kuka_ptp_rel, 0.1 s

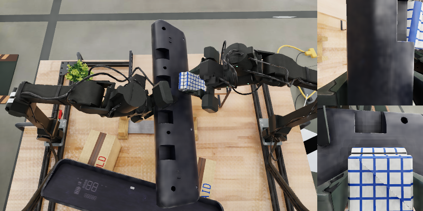R joints -7 78 91 -46 2 -9, 60 -76 365, 16 83 -54, 98 -9 16, 54. L joints -9 97 105 -43 -24 -95, 0 -14 355, 30 -80 -51, -1 -54 84, 54. Camera -305 13 1015, 41 0 -91, 0 -100 0

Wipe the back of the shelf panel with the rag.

R: PTP_REL {A1 -0.75, A2 -1.43, A3 -1.98, A4 1.21, A5 -1.59, A6 -0.11}
R: GRIP(39.7)
L: PTP_REL {A1 0.00, A2 0.01, A3 -0.02, A4 0.05, A5 0.00, A6 0.00}
L: GRIP(40.2)
